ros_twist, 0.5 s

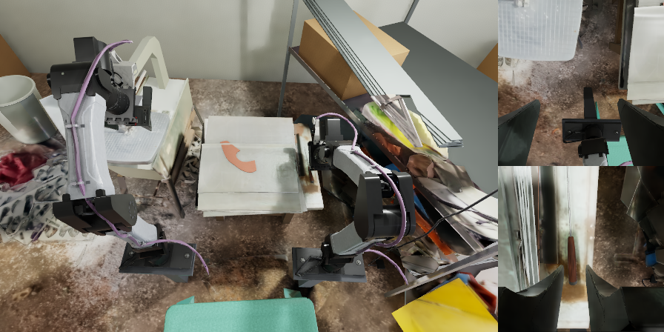R 324 -241 52, 48 3 -87, 8 -100 1, 25. L 277 318 311, 48 1 -88, 2 -100 -1, 87. Camera -173 2 879, 51 0 -86, 3 -100 2

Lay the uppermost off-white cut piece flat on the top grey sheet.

right_twist: {linear: {x: -0.054, y: -0.056, z: 0.083}, angular: {x: -0.10, y: -0.06, z: -0.25}}
right_gripper: {position: 0.030}
left_twist: {linear: {x: 0.000, y: 0.000, z: 0.000}, angular: {x: 0.00, y: 0.00, z: 0.00}}
left_gripper: {position: 0.087}
